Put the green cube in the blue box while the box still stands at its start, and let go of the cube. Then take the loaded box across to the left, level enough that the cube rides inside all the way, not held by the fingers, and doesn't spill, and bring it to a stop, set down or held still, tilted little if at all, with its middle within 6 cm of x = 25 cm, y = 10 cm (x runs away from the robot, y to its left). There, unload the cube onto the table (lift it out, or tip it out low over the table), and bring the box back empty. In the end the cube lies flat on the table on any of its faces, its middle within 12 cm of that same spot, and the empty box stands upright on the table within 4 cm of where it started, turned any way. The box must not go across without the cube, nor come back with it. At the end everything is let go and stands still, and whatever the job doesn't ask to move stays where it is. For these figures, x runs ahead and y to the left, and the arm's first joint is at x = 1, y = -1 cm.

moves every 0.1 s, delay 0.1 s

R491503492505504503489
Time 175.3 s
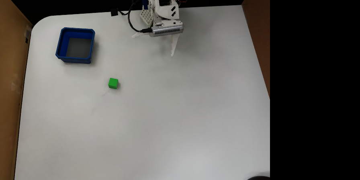C570 R528639327512555417599500514114

R483505484511508505489
R464512476522515508467
R468510479519513506474
R452514471526517506483
R432518471533521504472
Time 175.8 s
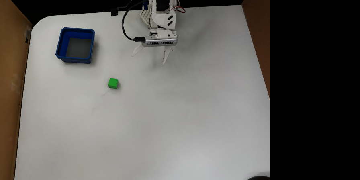C570 R518641319495571430600506499079

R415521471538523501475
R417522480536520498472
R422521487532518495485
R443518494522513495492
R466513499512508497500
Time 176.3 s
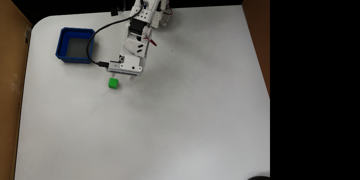C570 R492645310483592464597510479043

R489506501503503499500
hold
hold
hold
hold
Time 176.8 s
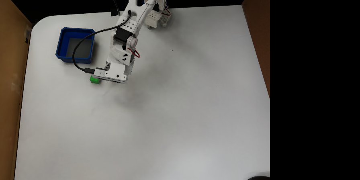C570 R489647311484594469597509477043

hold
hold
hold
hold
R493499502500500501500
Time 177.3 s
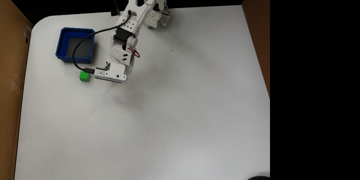C570 R489647311484594469597509477043

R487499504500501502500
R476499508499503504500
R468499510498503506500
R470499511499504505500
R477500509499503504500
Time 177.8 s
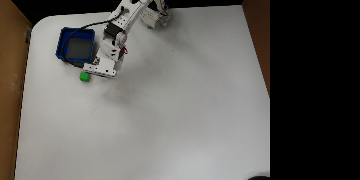C570 R478646315477592469595515475043

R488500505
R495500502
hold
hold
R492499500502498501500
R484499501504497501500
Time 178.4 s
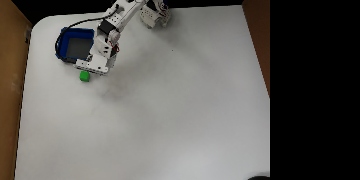C570 R474646316473591468595519475043

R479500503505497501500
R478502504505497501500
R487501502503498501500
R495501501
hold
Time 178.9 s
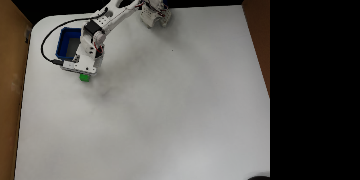C570 R466646317473592472595522481043

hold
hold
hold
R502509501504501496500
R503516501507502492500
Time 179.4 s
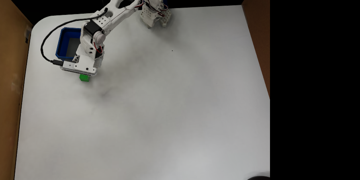C570 R467646317474593474596521481043

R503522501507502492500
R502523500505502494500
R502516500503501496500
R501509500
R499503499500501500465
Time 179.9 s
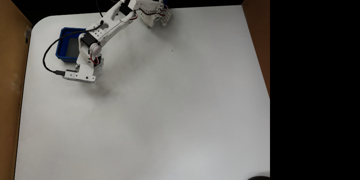C570 R467655317483597482597514482043

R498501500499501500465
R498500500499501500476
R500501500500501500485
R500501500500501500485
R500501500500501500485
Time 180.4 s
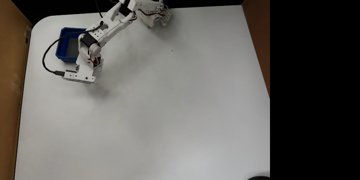C570 R467655317482597482597514482024

R500489500499500501490
R500478500497500503490
R500466500495500504490
R499455499493500507490
R499466499495500505490
R499479499496500504490
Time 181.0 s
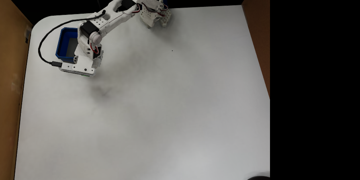C570 R467642317477594476596519481024

R493492511501500502490
R488497524504499501490
R483499542508499500490
R481498552509498499490
R483508550507499499490
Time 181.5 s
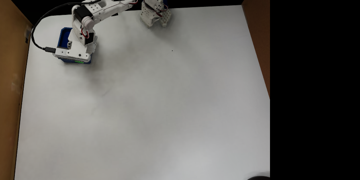C570 R461640332477596484597521486024

R489519543506499499490
R494528524503499499490
R496531508
R500523500
R502514500
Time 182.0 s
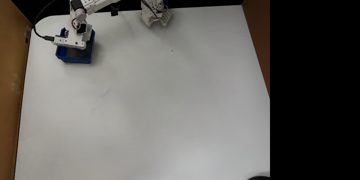C570 R457652343478597490597520487024

R501505500500499500514
R501502500500500500512
R501500500500500500509
R501498499
R501489499
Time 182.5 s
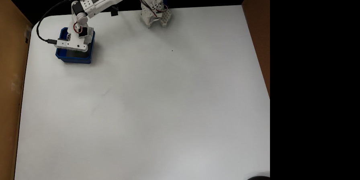C570 R458653343478597490597520487034

R501481499
R500473498
R499466498
R507477497
R515489495498499501500
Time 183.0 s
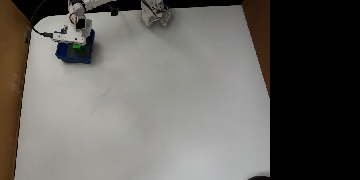C570 R459643344480597490597519487034

R529497495499499499493
R536497493498499500493
R529499495498499500493
R518501496
R508501497
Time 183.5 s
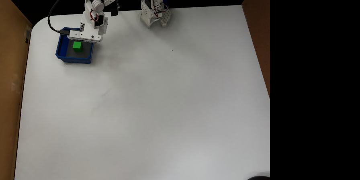C570 R472643343482598489598516487026

R503499497
R501499498
R501499498
R501499497
R501499497
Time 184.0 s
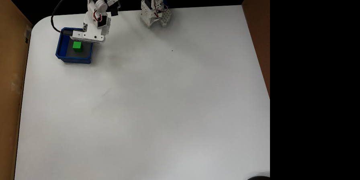C570 R472643343482598489598516487026

R500499498
hold
hold
R499507499
R497514499
R497521500
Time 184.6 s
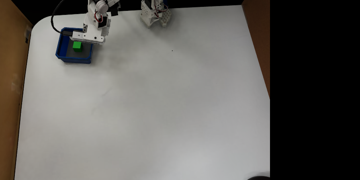C570 R471644342478597486597520487026

R496524501
R498519502
R499511503
R497505503501501499474
R495503502501500499474
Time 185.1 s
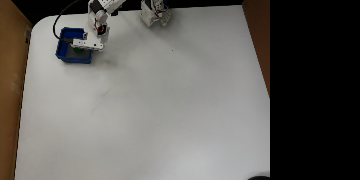C570 R470651341479597487597519487015

R496502502501500500485
R498501502
R499502503
R499502503
R498501502
R498501502
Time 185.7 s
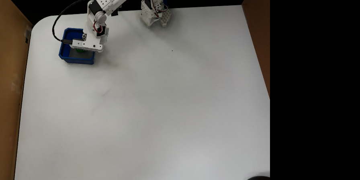C570 R470651341479597487597519487004

R499502503
R500501502
hold
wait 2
R500493500
R500484499
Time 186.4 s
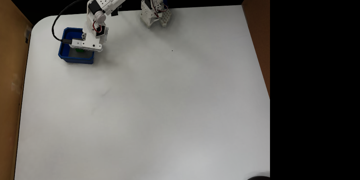C570 R469651341480597488597519487004

R504478491499495501496
R508477483498491503496
R517482473497485504496
R526490464497479503496
R538494460498474502496
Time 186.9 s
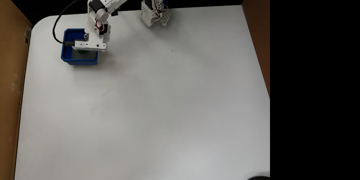C570 R475646334483598486598517502004

R546495459499471501496
R556495461498468501496
R563495465498466501496
R569495473497464501496
R572495479497464501496
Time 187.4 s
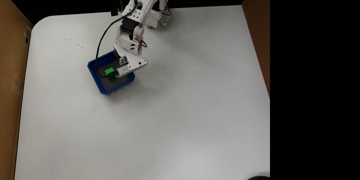C570 R503646318494598481583515553004

R572495490498465500496
R571495497497465500496
R565495505497467500496
R560495510497470499496
R550496513497474499496
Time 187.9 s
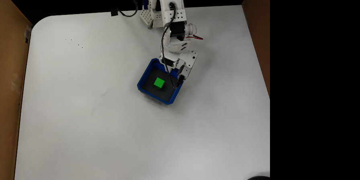C570 R535646318504598482542514589004

R544496514497477499496
R531506511497484499496
R523516509497488499496
R512514506499494499496
R506509503499497500496
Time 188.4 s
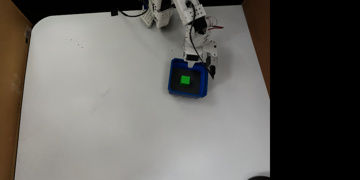C570 R548650322510598481519517597004

R504503502499498499520
R504499504499498499520
R504498505499499499516
R504497505
R504486505
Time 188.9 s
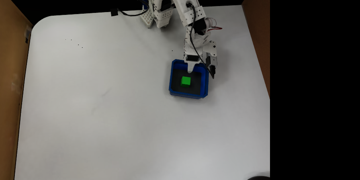C570 R548652324510598481518517597023

R504475504
R505474503
R505478501498499498500
R501488489504499503512
R498494475510499506512
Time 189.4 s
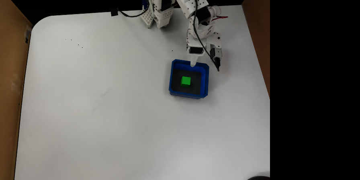C570 R549641323511598481517517597027

R496502474513499508515
R494506479512501506509
R497504488507500503505
R500500496
R502498500
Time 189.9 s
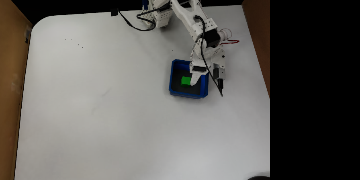C570 R547643315501600499515501599041

R501497500
R501497500
R502498500
R501498500
hold
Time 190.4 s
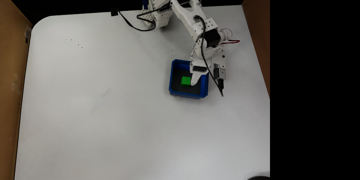C570 R547643314501600498515502599041

hold
R496502499500502500500
R491504498500504500500
R491511498500504500500
R494516498
R497521499
R498524499
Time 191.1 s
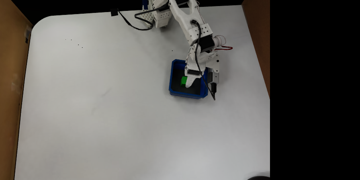C570 R545649314501600499519501598041

R498518500
R498511501
R498504498500501500467
R498502497500501500467
R498502498500501500478
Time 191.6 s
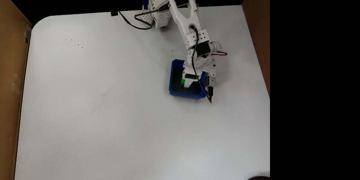C570 R545654314501600499519501598023

R499501498500501500486
R499501499500501500486
R499501499500501500486
R498500499
R498501499
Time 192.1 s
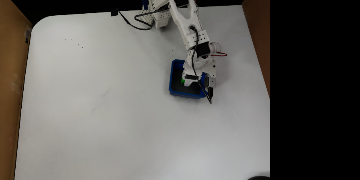C570 R545654313501600498519501598023

hold
hold
hold
R501486500498500499490
R501473500496499499490
R509464502495496498490
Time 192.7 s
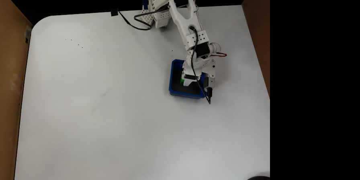C570 R544651314500600499519500598023

R516457503493493497490
R533473516495483498490
R551489528497473498490
R550497535500472500490
R542497534500475500490
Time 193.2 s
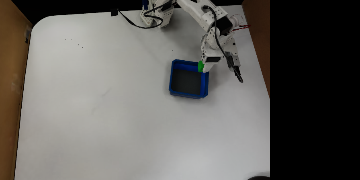C570 R560640322504600495491506599023

R524512521501485501490
R510527510502493502490
R502535504502498502490
R501537504503499503490
R500526504503499503490
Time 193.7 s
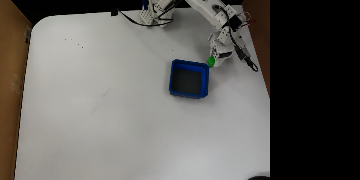C570 R566652327503600497479504598023

R501514504
R502504504500498500515
R502501505500498500515
R502499505500499500513
R501498504
